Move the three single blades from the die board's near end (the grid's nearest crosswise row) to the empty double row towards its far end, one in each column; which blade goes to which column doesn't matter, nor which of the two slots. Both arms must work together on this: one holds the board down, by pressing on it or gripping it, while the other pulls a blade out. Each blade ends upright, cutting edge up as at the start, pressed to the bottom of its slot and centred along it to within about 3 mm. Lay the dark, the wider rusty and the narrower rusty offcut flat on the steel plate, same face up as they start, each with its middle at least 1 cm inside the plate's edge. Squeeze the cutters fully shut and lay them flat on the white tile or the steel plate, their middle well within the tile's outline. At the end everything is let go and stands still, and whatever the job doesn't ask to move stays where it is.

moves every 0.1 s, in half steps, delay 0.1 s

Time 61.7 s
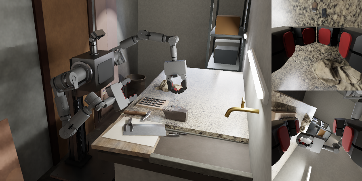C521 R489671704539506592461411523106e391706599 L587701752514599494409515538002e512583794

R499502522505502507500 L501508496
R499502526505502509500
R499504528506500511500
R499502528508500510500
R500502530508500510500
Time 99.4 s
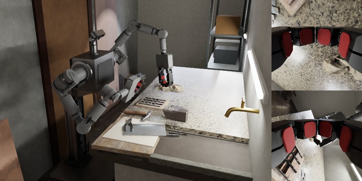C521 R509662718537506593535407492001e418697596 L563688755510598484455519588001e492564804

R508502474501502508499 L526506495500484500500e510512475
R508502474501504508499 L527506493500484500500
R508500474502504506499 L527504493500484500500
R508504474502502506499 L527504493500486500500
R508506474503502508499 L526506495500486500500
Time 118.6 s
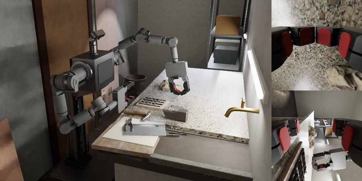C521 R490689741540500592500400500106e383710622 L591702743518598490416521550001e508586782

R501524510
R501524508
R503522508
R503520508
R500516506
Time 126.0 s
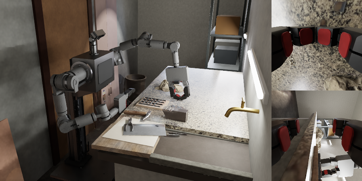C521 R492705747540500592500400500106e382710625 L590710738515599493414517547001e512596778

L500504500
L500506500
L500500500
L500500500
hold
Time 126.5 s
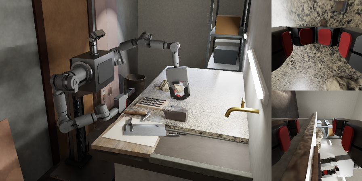C521 R492705747540500592500400500106e382710625 L591710738516598493414517547000e511595778

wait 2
L500502500
L500504500
hold
L489502504500508500500
L475500509500516500500
L472498510500520500500
L475498507500520500500
L475500507500520500500
L475500509500518500500
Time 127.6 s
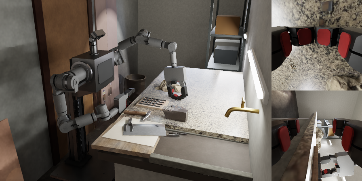C521 R492705747540500592500400500106e382710625 L585711740515598490422517560000e507588779

L474500509500518500500
L474498509500520500500
L471498508500520500500
L473500507500520500500
L473500507500520500500
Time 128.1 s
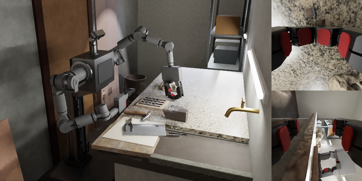C521 R492705747540500592500400500106e382710625 L578711742513599488434517573000e503581782

L474500509500518500500
L474500509502518499500
L474500509502520499500
L473500507500520500500
L474500509500520500500
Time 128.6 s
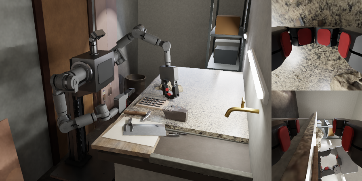C521 R492705747540500592500400500106e382710625 L571711744511599487448517584000e500577785

L472500510501520502500
L474500509501518502500
L474502509500518500500
L473502507500520500500
L474500509500520500500
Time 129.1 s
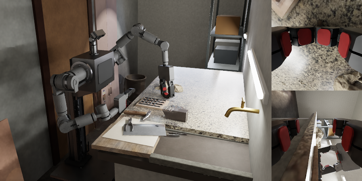C521 R492705747540500592500400500106e382710625 L564711746508599486463516592000e498573789

L472500510500520500500
L472500510500520500500
L474500509500520500500
L474500509500518500500
L472502510500518500500
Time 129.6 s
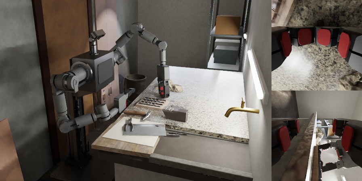C521 R492705747540500592500400500106e382710625 L557711749505599484481516597000e496570794

L472502510500518500500
L474500509502518499500
L479500507502514499500
L479500507500512500500
L475500509501512502500
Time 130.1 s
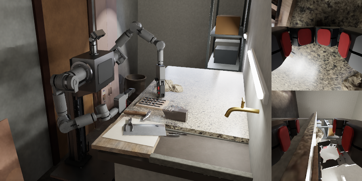C521 R492705747540500592500400500106e382710625 L550711750503599484495516599000e494567797

L472500510501514502500
L472500510500514500500
L472500510500514500500
L479500507500510500500
L479502507500508500500
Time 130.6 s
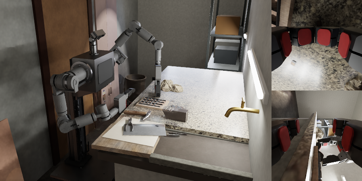C521 R492705747540500592500400500106e382710625 L543711753500599485507515599000e492565801

L476502511500510500500
L474500511500510500500
L474500509500508500500
L472500510500510500500
L472500512500510500500
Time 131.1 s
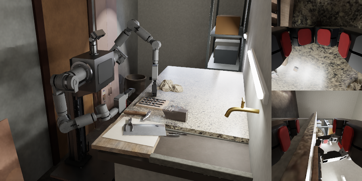C521 R492705747540500592500400500106e382710625 L537711755499599484515516598000e489563804

L474500511500510500500e482490504
L474500509500510500500e482492504
L474500509500506500500
L475500509500506500500
L479500505
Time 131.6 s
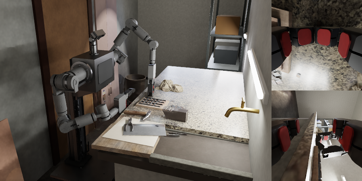C521 R492705747540500592500400500106e382710625 L530711758497599484523516596000e486561806

L479500507500504500500
L481500507
L483500506500504500500
L485500505
L489502504
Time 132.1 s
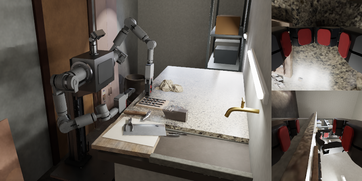C521 R492705747540500592500400500106e382710625 L525711759497599485526516595000e483560808

L489502504500502500500
L489500504
L489500504502502499500
L491500503
L494500502500502500500
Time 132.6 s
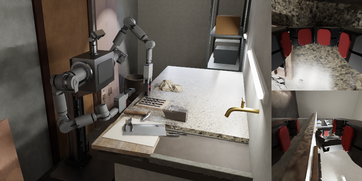C521 R492705747540500592500400500106e382710625 L522711760497599485527516595000e481559810

L492500503
L492500503
L494500502
L494502502500502500500
L496502501
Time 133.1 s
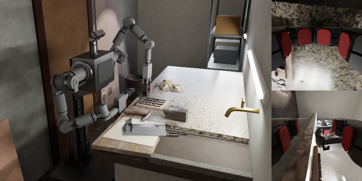C521 R492705747540500592500400500106e382710625 L521711761497599485528515595000e480558810

L496500501
L494500502
L494500502
L494500502
L494500502
